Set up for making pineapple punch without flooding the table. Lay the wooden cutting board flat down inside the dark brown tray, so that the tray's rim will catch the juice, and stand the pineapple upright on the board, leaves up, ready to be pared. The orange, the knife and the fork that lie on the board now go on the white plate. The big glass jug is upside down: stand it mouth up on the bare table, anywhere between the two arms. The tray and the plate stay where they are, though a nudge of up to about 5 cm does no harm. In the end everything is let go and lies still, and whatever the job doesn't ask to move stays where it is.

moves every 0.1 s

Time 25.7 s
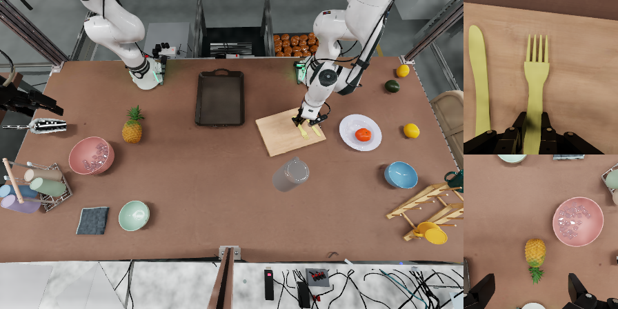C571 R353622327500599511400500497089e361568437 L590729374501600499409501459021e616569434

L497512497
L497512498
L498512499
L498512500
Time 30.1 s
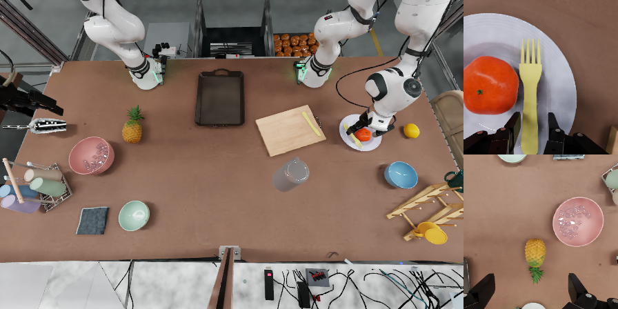C571 R353622327500599511400500497089e361568437 L656723358500600500409500458037e631570431

hold
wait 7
L499488500
L499477500
L489465504
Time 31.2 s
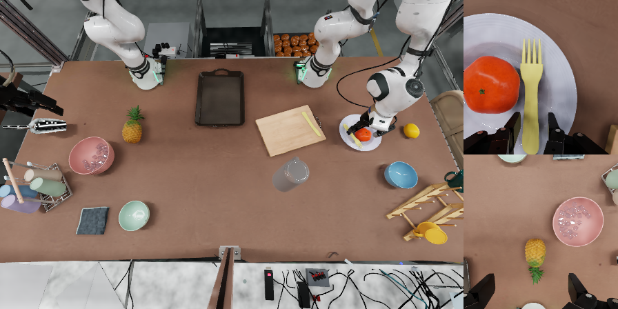C571 R353622327500599511400500497089e361568437 L656721358499600502409500458037e631569432

L478456510
L456466521
L438481531498499498500
L424497540498498498500
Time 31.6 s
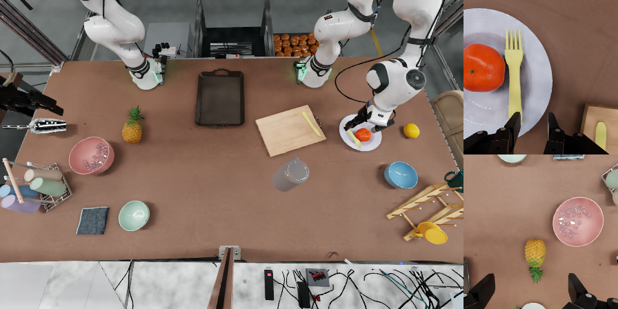C571 R353622327500599511400500497089e361568437 L648713359498600502409499459037e628567442

L418507544498498498500
L421510542498498498500
L425510538497497499500
L435508533497497499500
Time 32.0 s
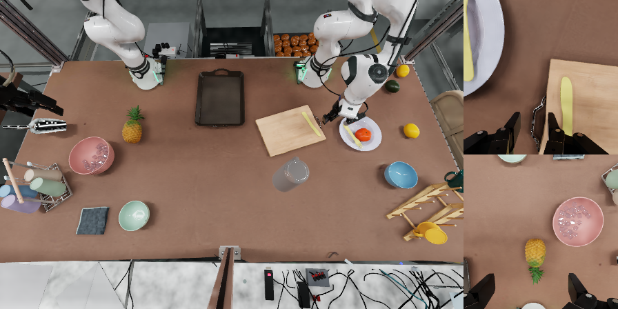C571 R353622327500599511400500497089e361568437 L621716372499600504408501460037e622566451

L444506528496497499500
L458504522496497499500
L467502518496497500500
L481500512496497500500
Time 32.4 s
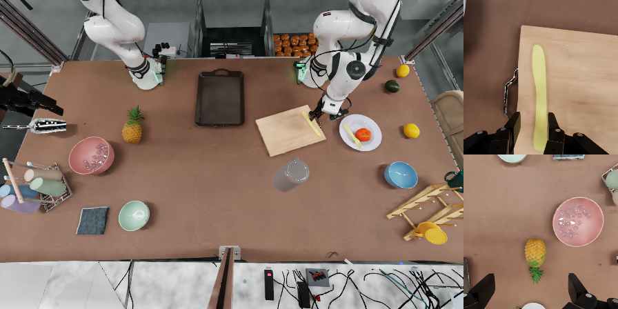C571 R353622327500599511400500497089e361568437 L608719378500600503408501460037e620566453

L490498508496497500500
L496497505497496500500
L497496504497496500500
L498496504497497500500
